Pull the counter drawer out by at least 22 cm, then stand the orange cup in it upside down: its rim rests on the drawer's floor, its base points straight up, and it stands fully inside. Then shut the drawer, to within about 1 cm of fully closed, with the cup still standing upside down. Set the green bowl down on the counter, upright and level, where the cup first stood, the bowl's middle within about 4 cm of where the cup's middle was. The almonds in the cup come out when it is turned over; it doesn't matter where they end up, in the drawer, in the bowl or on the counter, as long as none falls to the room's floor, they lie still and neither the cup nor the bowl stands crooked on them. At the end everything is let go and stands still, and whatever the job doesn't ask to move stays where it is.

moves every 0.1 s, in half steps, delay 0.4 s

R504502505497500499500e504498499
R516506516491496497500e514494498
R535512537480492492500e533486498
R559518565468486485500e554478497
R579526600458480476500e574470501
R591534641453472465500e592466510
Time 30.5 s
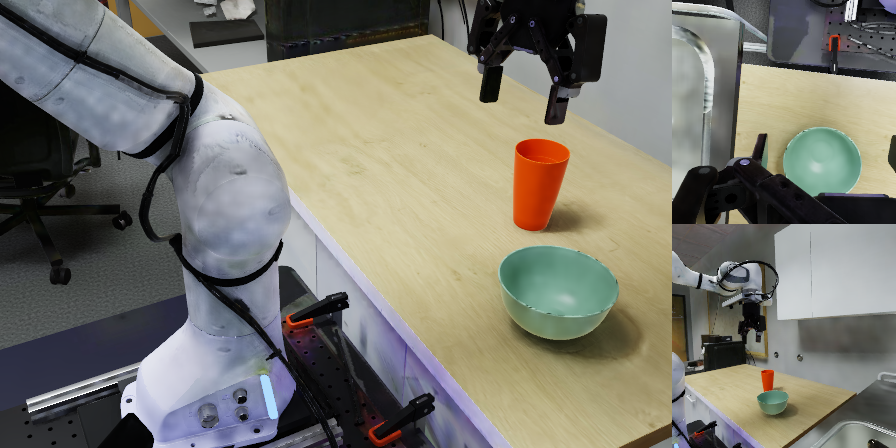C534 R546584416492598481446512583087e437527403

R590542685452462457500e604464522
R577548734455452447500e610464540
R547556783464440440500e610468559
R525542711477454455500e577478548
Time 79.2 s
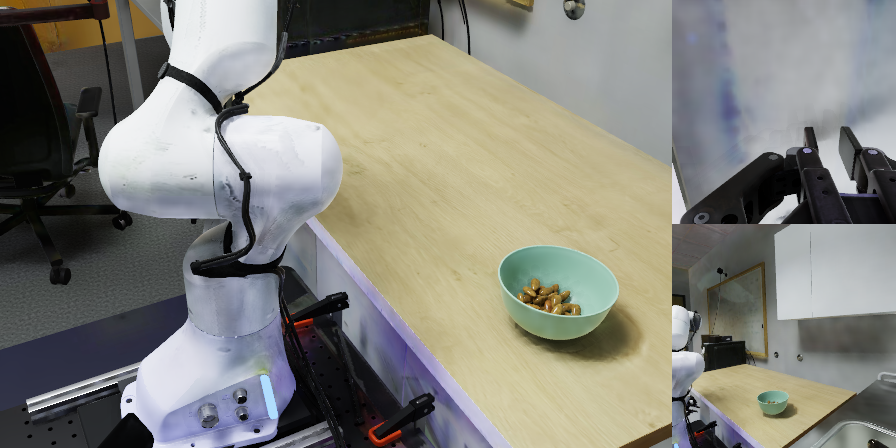C534 R468698549564558550448581473023e464551486

R506498517
R506498517
R492488507
R477478499
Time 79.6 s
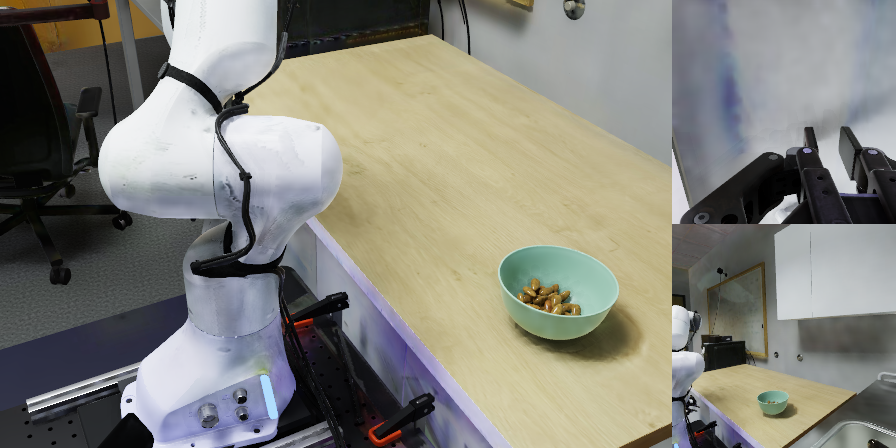C534 R467697551563558551448581473023e464550485

R444448476502500499500
R413420453499500503500
R411376435488504515504
R427340425480506523500
R476312428472510537511
R524298433469514546508
R585312432474522549510
R624334428482528546500
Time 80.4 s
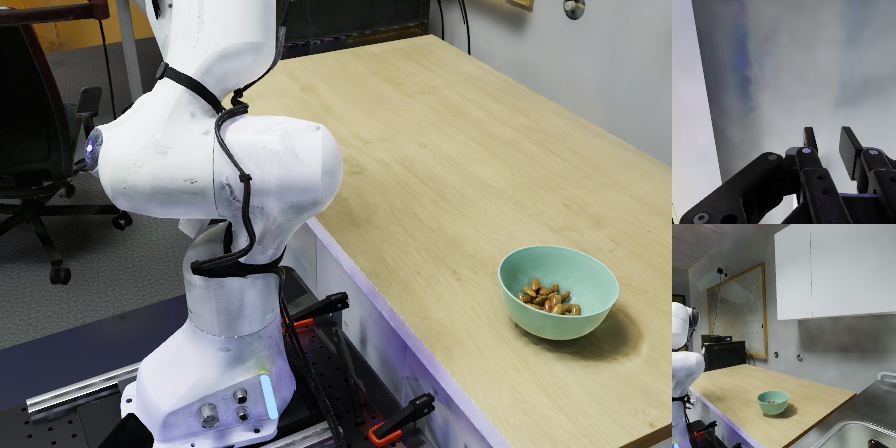C534 R455686546561564547442576470028e464541475

R648374420490534541500
R658406418495536537500
R661430420497540535500
R659442427498540532500
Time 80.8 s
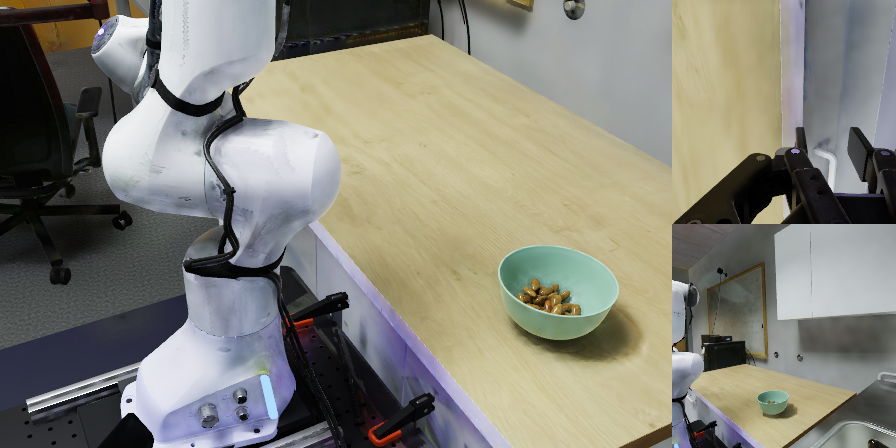C534 R463659541546584528422554468039e467524448

R656448430498542532500
R650452432498542532500
R648458424495540531500
R644460414495540531500
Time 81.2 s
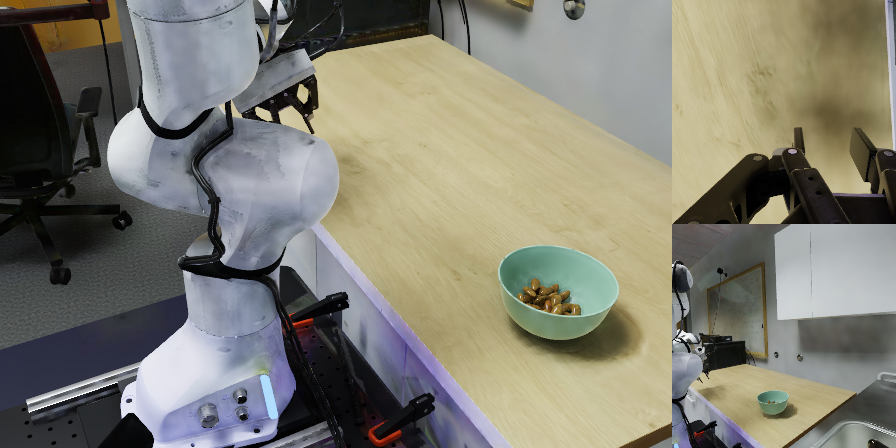C534 R491645532535592517409538485039e467518426

R638464406493538530500
R633464399493536530500
R623470388494532527500
R616474380494528525500
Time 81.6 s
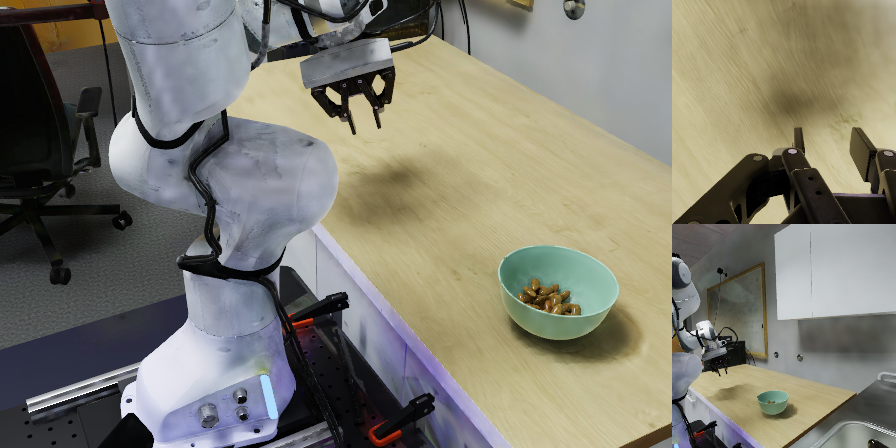C534 R519637522524596512403523506039e470518416

R604482367495524523500
R593486360495522523500
R580492352496520520500
R572494348496516520500
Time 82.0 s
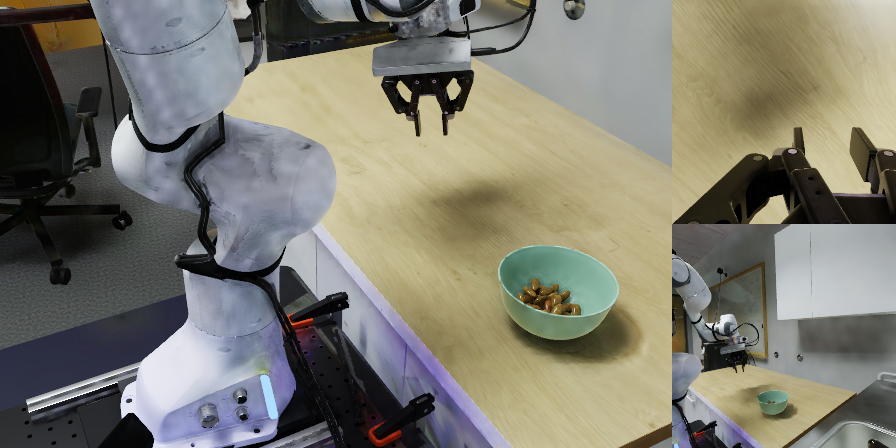C534 R543631504514599508404512524039e472518410

R566498343497514518500
R566498341497512516500
R567500339496512514500
R569498338496510514500
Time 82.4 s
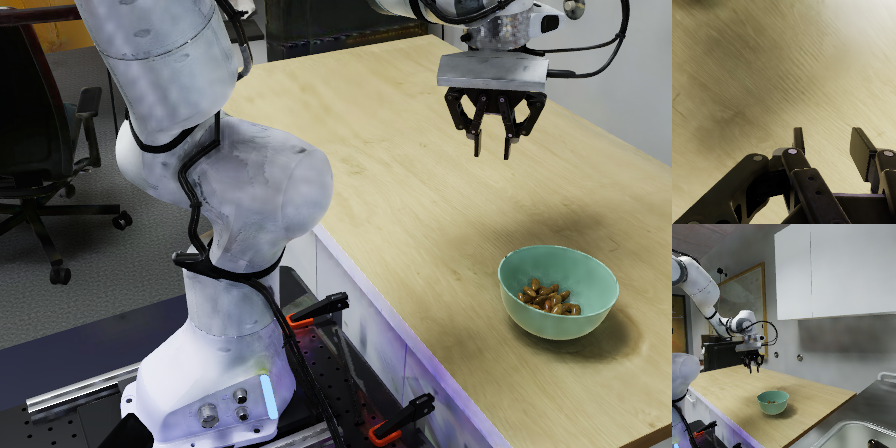C534 R560630480507600505407504535039e472519405

R571498338494510515500
R575500338494510513500
R571502357492508513500
R567506377490508514500
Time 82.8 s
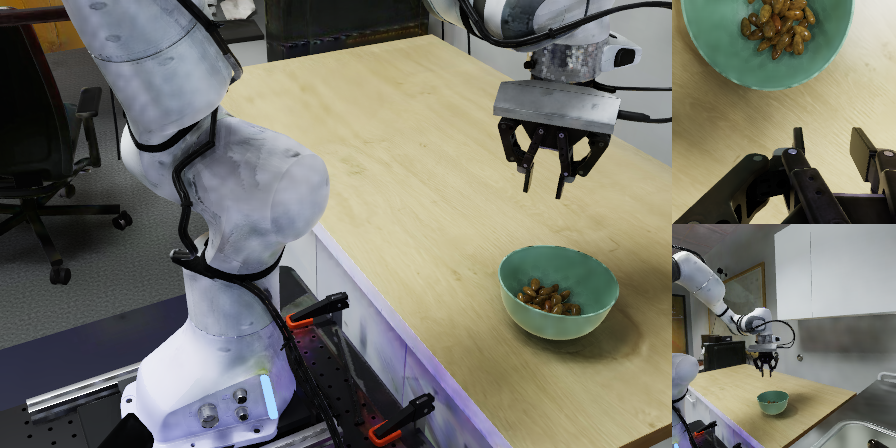C534 R572630454501600507409498542039e472520400

R551506418491506511500
R539504451491504511500
R522504484493500511500
R511502503495500510500
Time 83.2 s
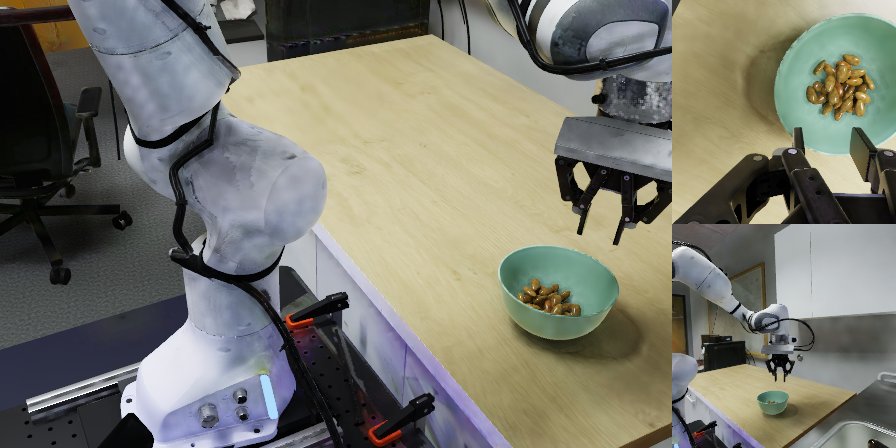C534 R583630428498600507412495547039e474520400

R506502511496500508500
R502502514496500508500
R499500517498500507500
R499500517498500507500
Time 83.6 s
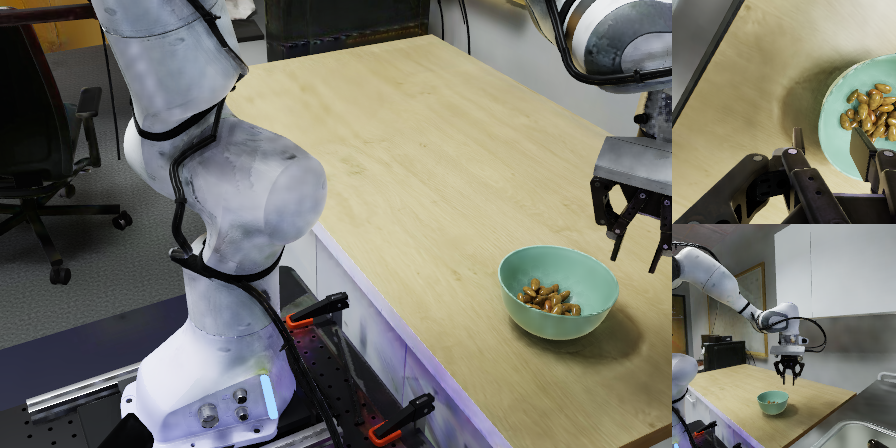C534 R587630420497600505413495549039e478520403

R501498516
R502500514
R503500508
hold
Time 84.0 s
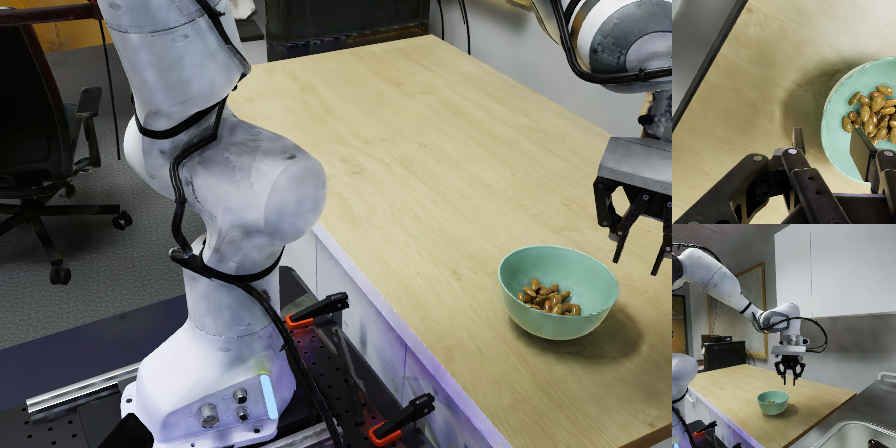C534 R587630420495600505413494549039e479519405

hold
hold
hold
hold
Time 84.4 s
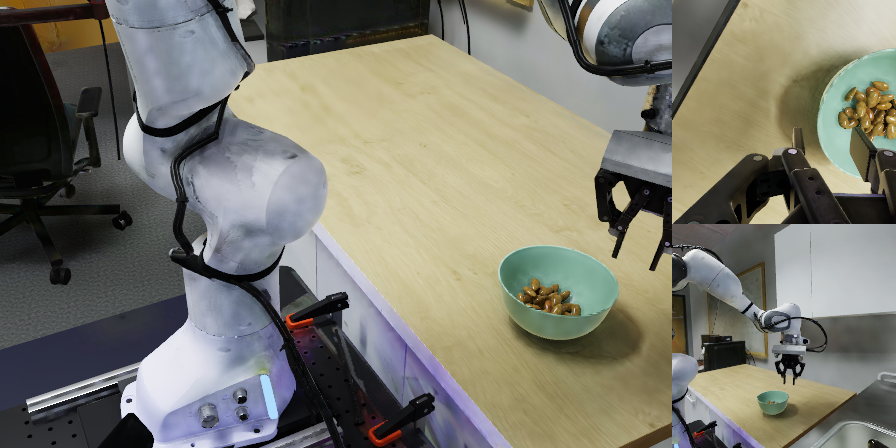C534 R588630422493600503413493549039e481519407

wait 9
R496502501
R496502501
R496504501
R496504501
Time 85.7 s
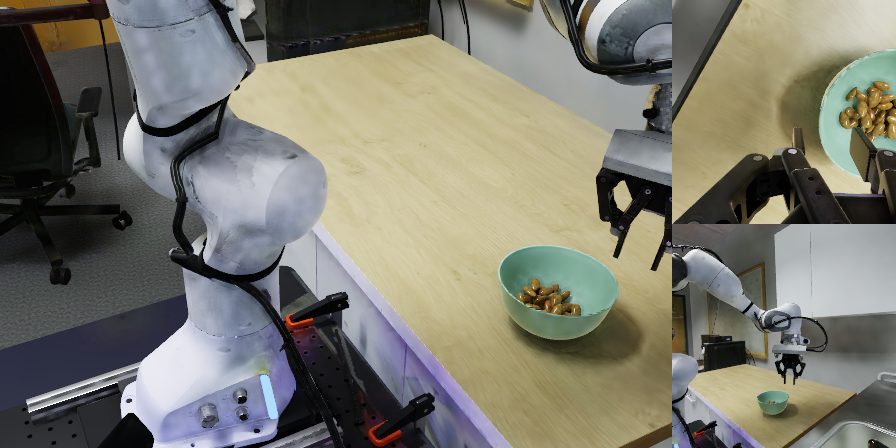C534 R588630422494600504413493549039e481519407

hold
hold
hold
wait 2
R501520504
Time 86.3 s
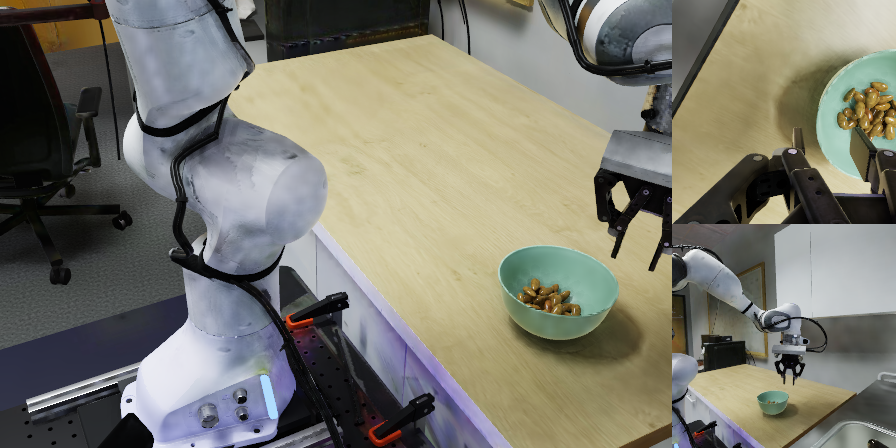C534 R587630422493600504413492549039e481519407

R501540510
R501570515
R504596518
R507606515
R509608508
R513592500494498500500
R515576495493498498500
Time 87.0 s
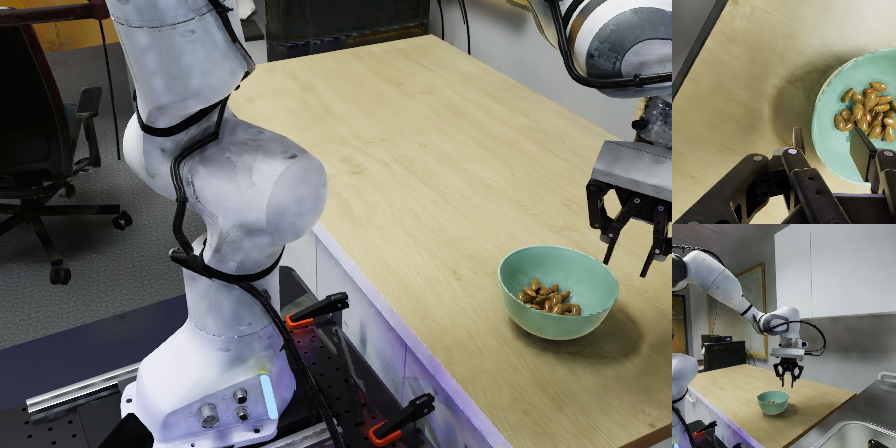C534 R585637424493600506413491549039e482519409

R516548492493498498500
R516528492495500497500
R517514494495500497460
R515508495497500497460
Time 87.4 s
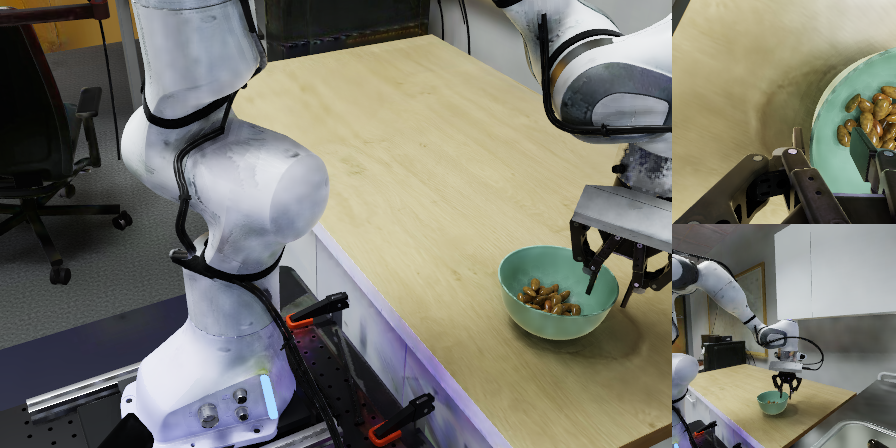C534 R584650426493600506413490549039e488520416

R515506495497500497463
R515506495497500497473
R513506496497500499483
R509506497497498499490
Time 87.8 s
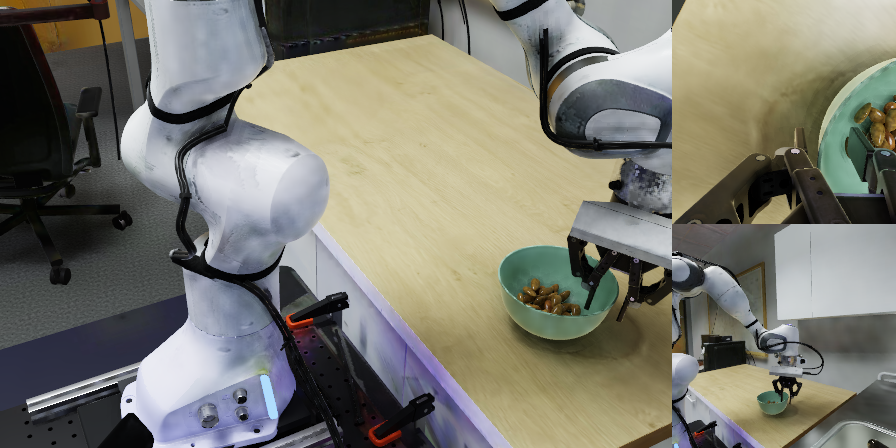C534 R584653426492600505413491549027e491520420

R506508494496500499490
R506506494496500499490
R506506494
R506506494
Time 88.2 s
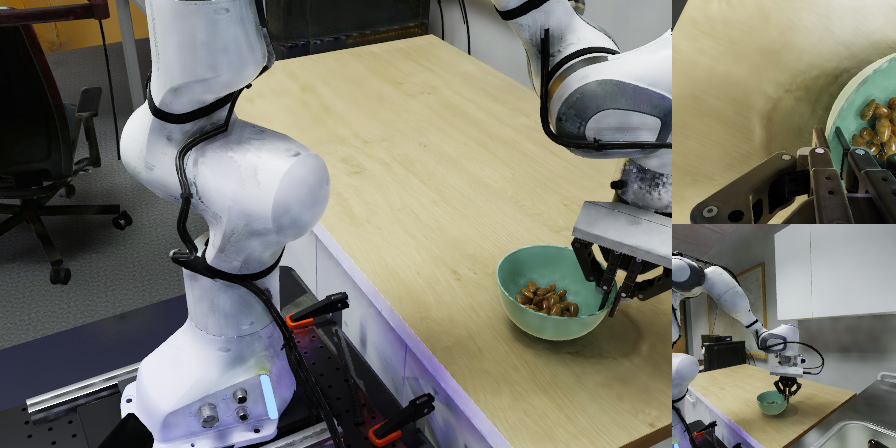C534 R585653426493600505413492549010e491520420

R506506494
R506506494
R506490494
R506474494
R509446528
R511422564
R513432616
R512450652498502501492
R510472670499502503493
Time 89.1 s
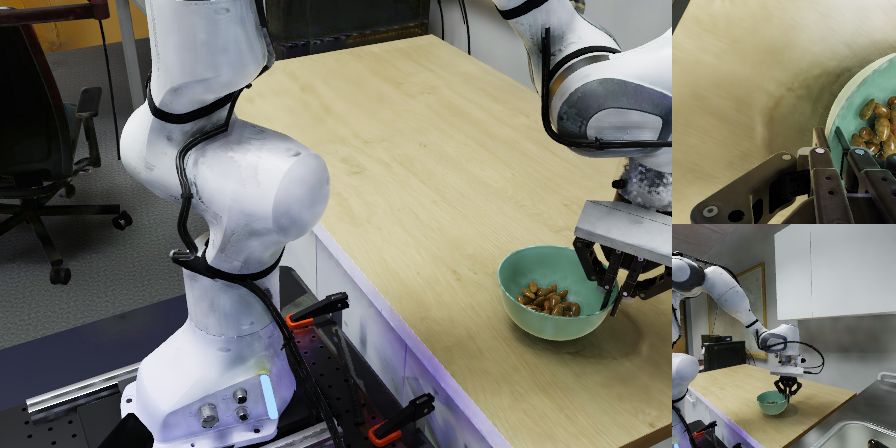C534 R586651426494600504413493548009e491520420

R512488677497504503493
R517498671496506506493
R520504664493506504493
R522506642493506504493
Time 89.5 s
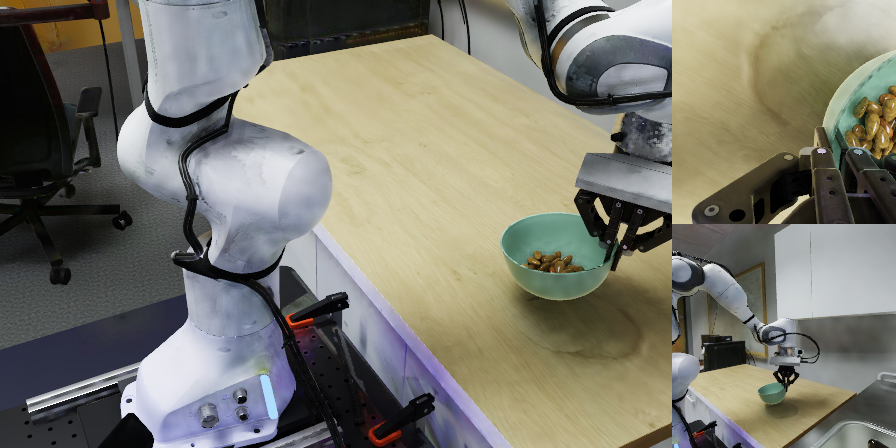C534 R589644446496600506412494547007e490520422

R522506623493506504493
R518504587493506504493
R515500558496506506493
R510496530496506506493
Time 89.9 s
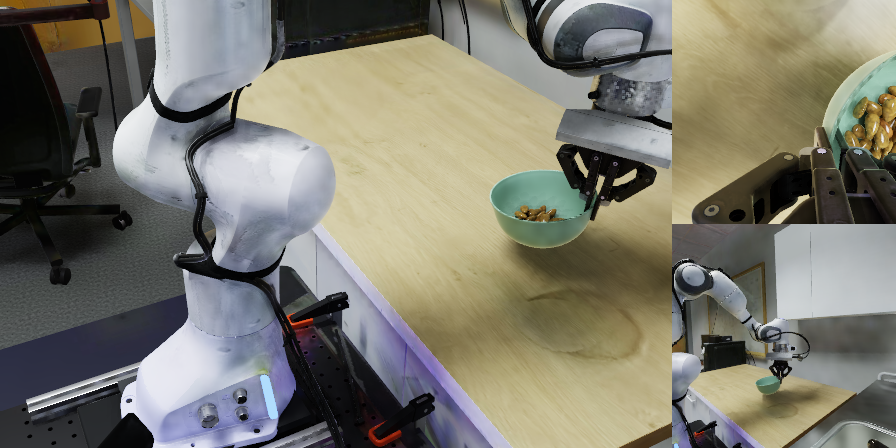C534 R590644473496600506412493546007e493522433

R504492513497506505493
R500490506497506505493
R497490503497506505492
R495490504497506505492
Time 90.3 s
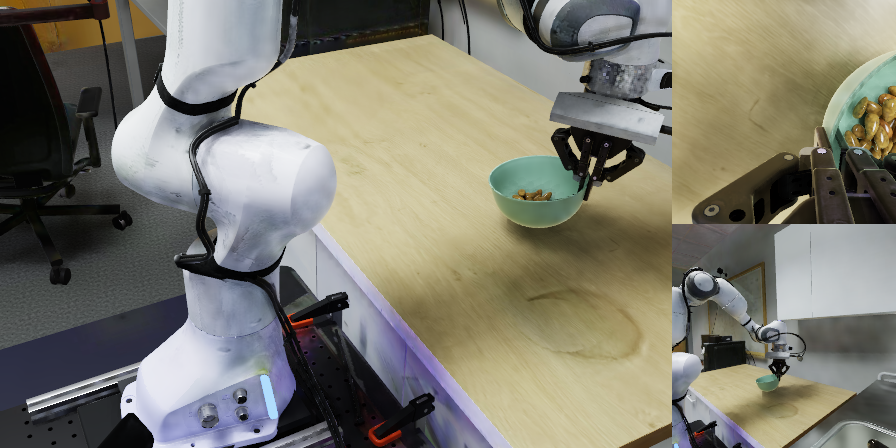C534 R592645484496600504412494547007e495525442

R494492502497506505492
R496494501
hold
hold
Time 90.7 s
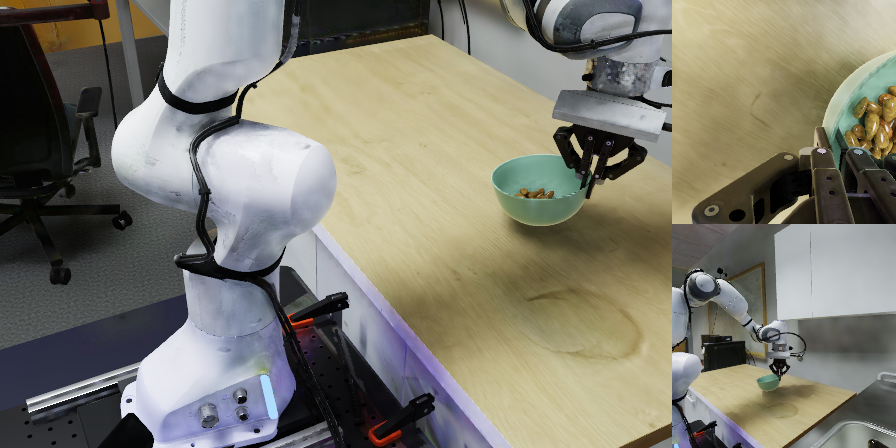C534 R593645485495600504412494547007e496525444

hold
R503500495
hold
hold
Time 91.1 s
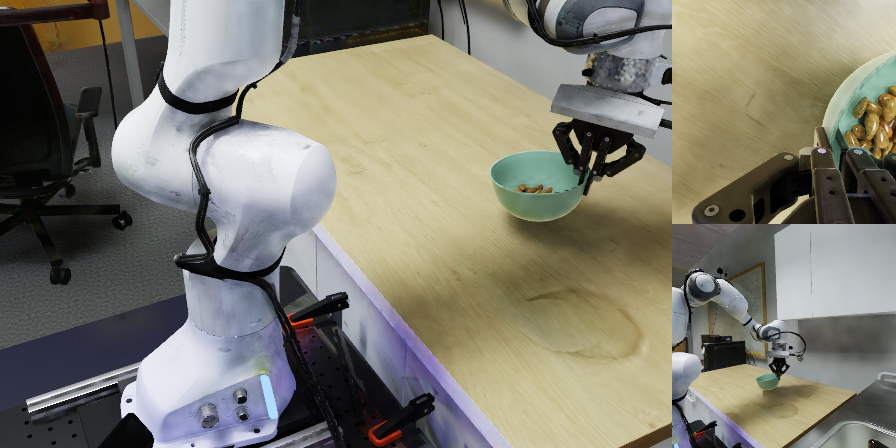C534 R592644485493600504413492549007e496525444

hold
hold
hold
hold
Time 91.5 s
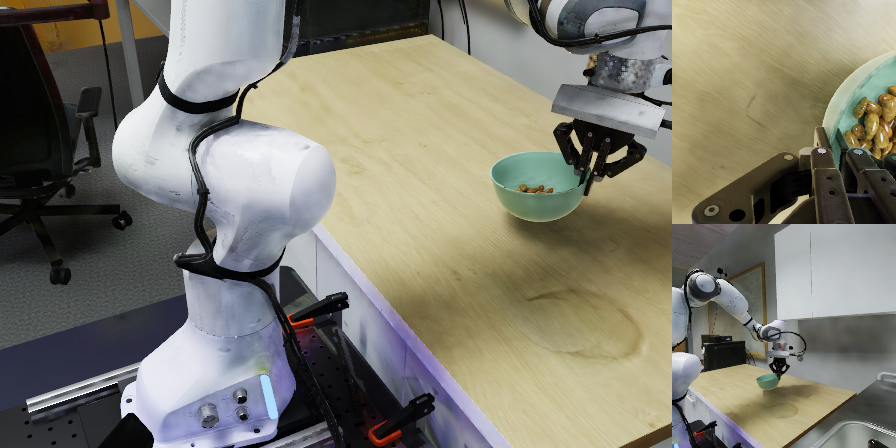C534 R592644485493600504413492549007e496525444

hold
R498512501
R498522501
R498538501
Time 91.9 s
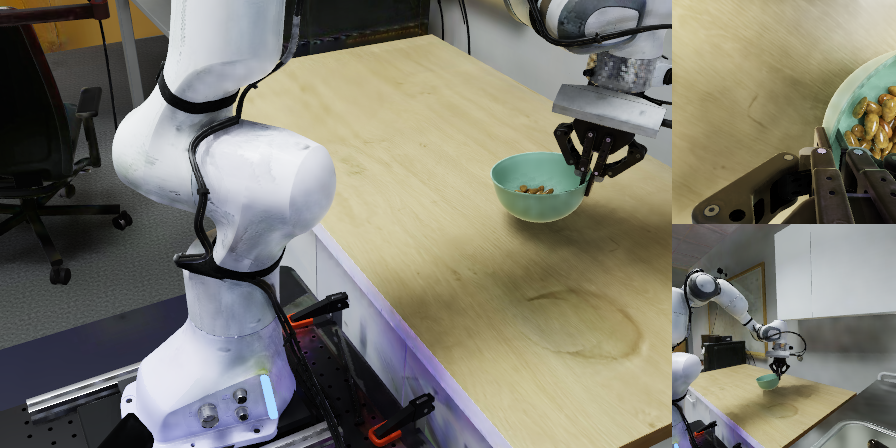C534 R592644485494600503413493549007e497526444

R501550502
R503552503
R504550505506500498492
R504536505508500497492
R499528504508498497492
R500528506505498496492
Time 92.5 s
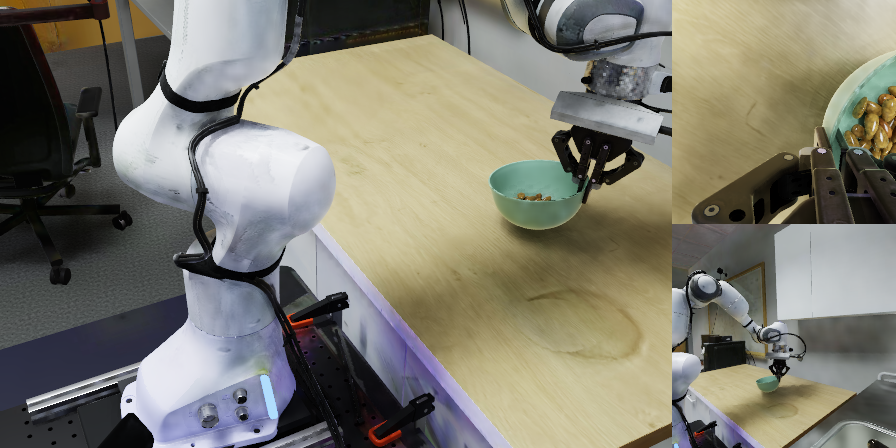C534 R592649484492600501413493549007e498527446

R500528506505498496492
R500528506505498496527
R500528506505498496527
R500528506505498496527
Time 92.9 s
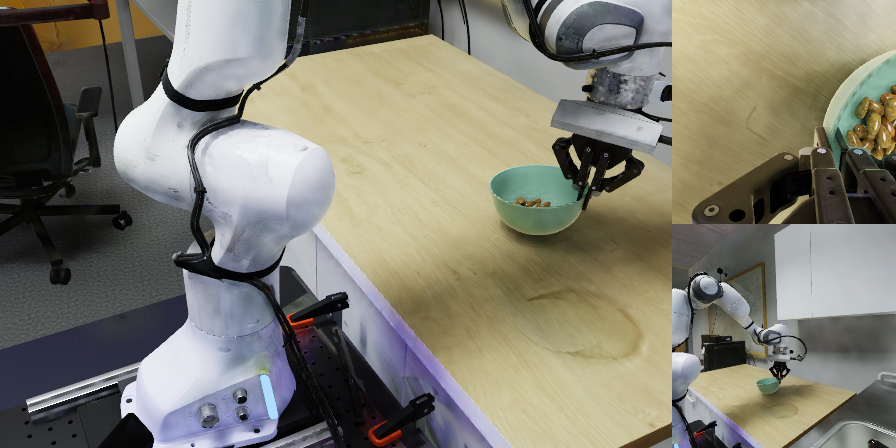C534 R593650484492600502414492550007e499527447

R499520503503498497518
R498506501504498499508
R500494500
R500488500
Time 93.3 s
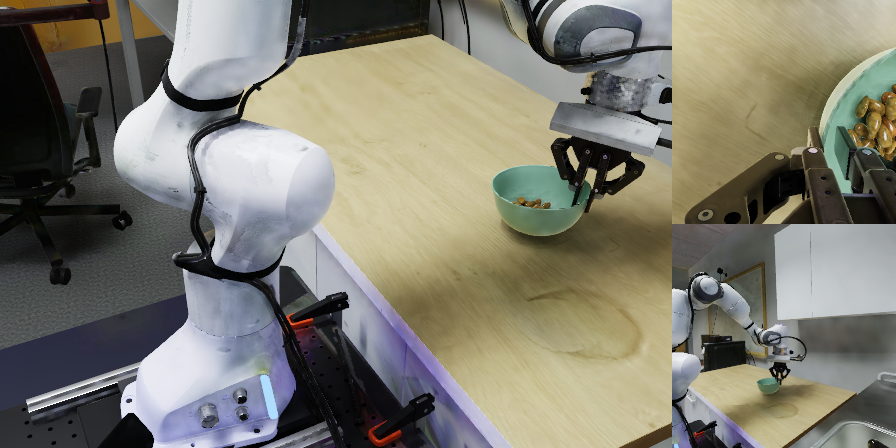C534 R593653485493600502413493549026e499528448

R500488500
R497488499
R497488499
R497492499
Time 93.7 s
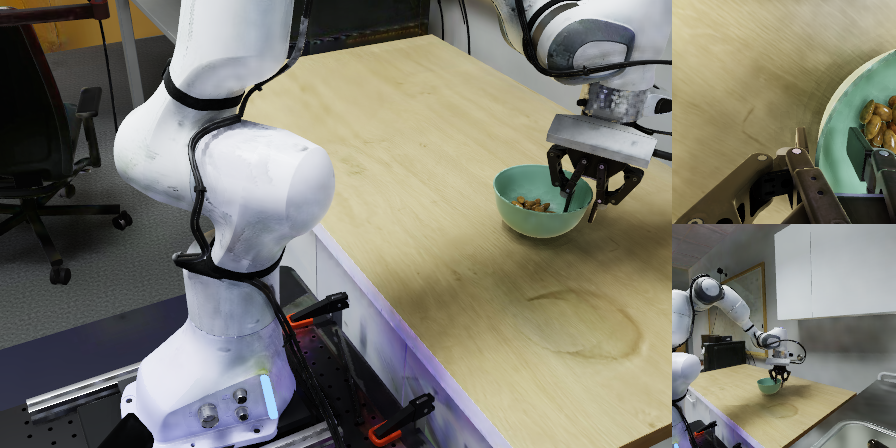C534 R593655485494600503413493549034e499528449

R495496497
R495482497499500503509
R496468495499500503509
R498428494499500503529
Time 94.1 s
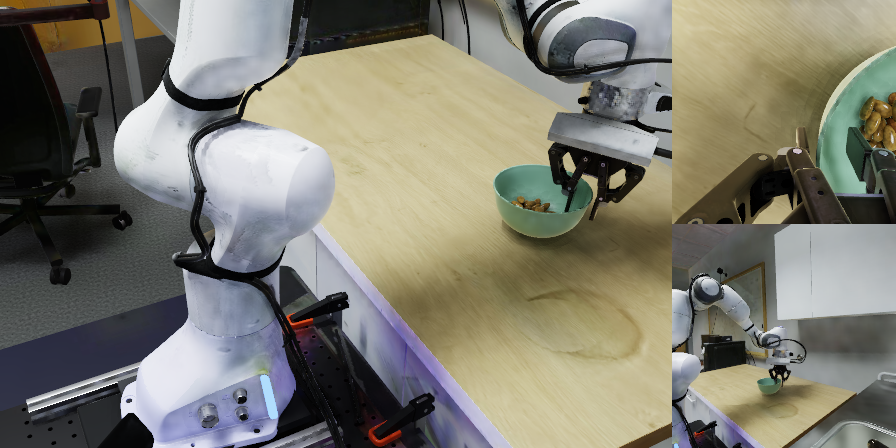C534 R593654485494600504413493549034e499528448

R504390492496500501522
R506372492496500501536
R506370494496502499527
R503400495494504500523
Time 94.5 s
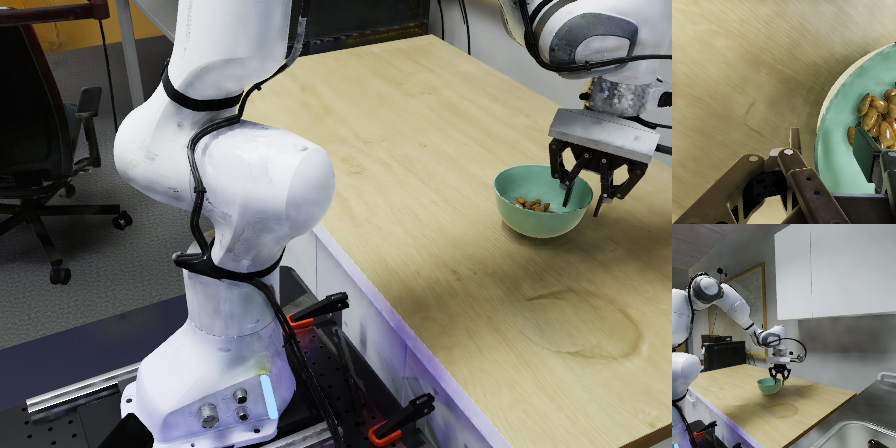C534 R593651485494600505413492548046e498527445

R501432496492504501514
R501466497492504501500
R503488497490504501500
R503498497489504499500
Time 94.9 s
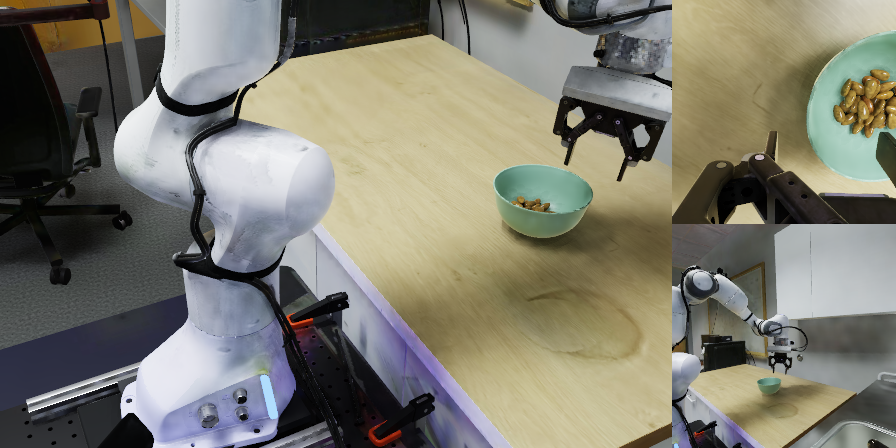C534 R594632484494600507412491547083e495523438

R505500496489504499500
R506500498489504499500
R504500499489504499500
R504500501492504501500
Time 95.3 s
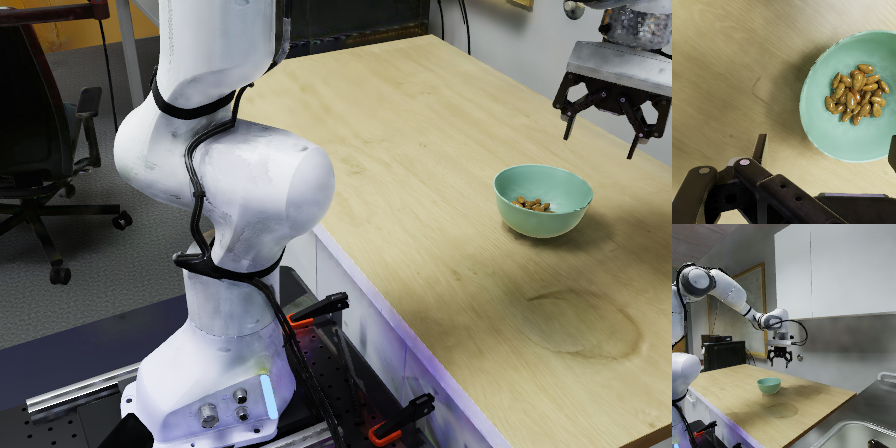C534 R593628484493599508412490547087e493522435

R506500500494502500500
R508502499
R508504497
R506504498
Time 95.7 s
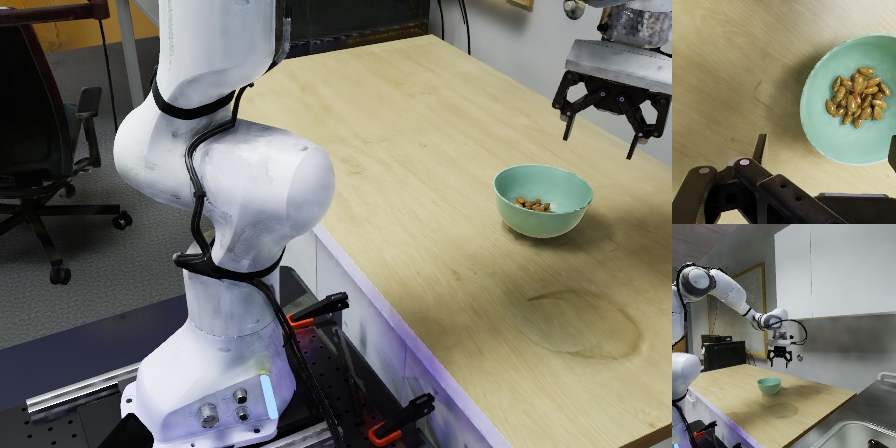C534 R593628484493600505413492548087e493522436

hold
hold
hold
hold
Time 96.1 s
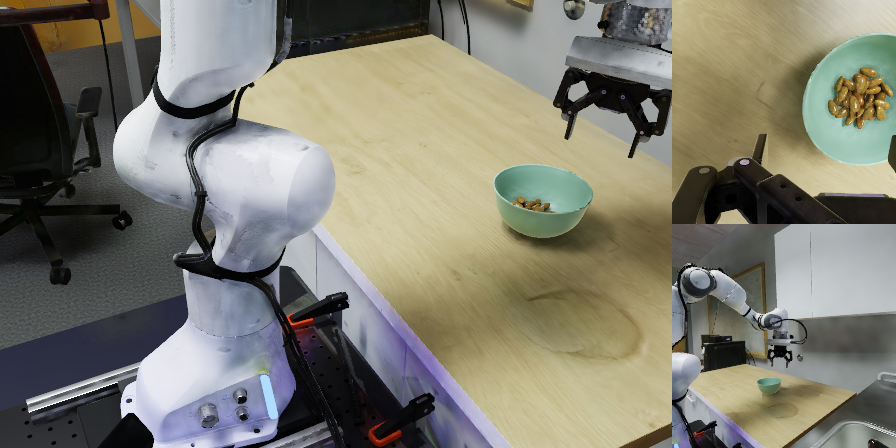C534 R594628484494600503413493549087e493523437

hold
hold
hold
hold
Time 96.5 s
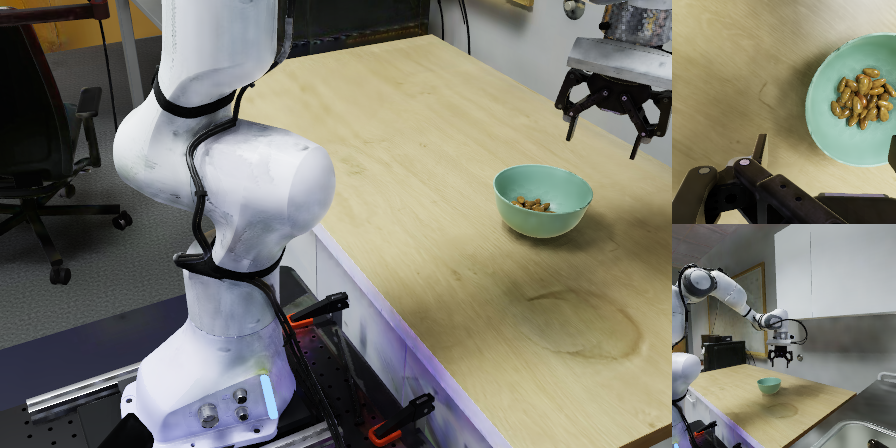C534 R594628484494600503413493549087e494523437

hold
hold
hold
hold
